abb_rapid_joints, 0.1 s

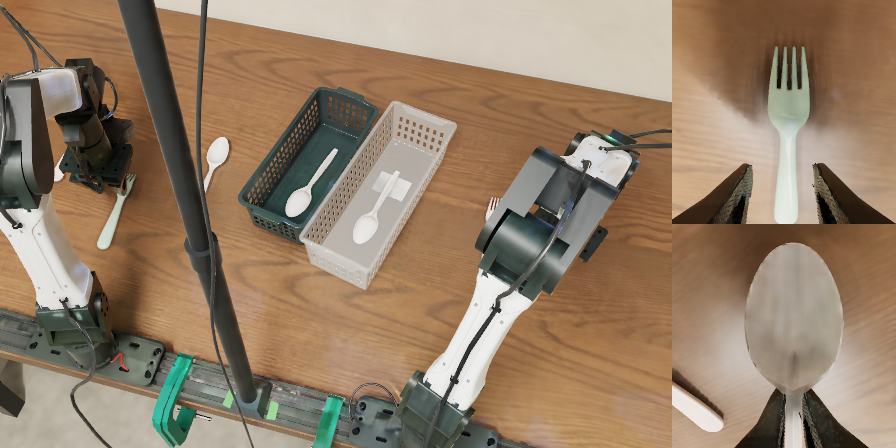R joints -23 114 80 -58 0 1, 328 -392 48, -3 1 -100, -42 -91 0, 11. L joints 19 99 59 -50 0 13, 270 348 46, 1 1 -100, 13 -99 0, 37. Camera -278 -197 977, 52 14 -84, 26 -97 0
T_ROB_R: MoveAbsJ [-22.6,114.3,80.3,-58.0,-0.3,1.3], vmax, fine, tool0;
T_ROB_R: g_MoveTo 11.3;
T_ROB_L: MoveAbsJ [18.7,98.8,59.0,-49.9,0.2,12.9], vmax, fine, tool0;
T_ROB_L: g_MoveTo 36.9;

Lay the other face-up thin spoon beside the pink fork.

T_ROB_R: MoveAbsJ [-21.8,118.7,88.1,-59.6,-0.9,-12.3], vmax, fine, tool0;
T_ROB_R: g_MoveTo 0.0;
T_ROB_L: MoveAbsJ [18.3,100.0,55.6,-46.0,0.3,12.5], vmax, fine, tool0;
T_ROB_L: g_MoveTo 37.9;
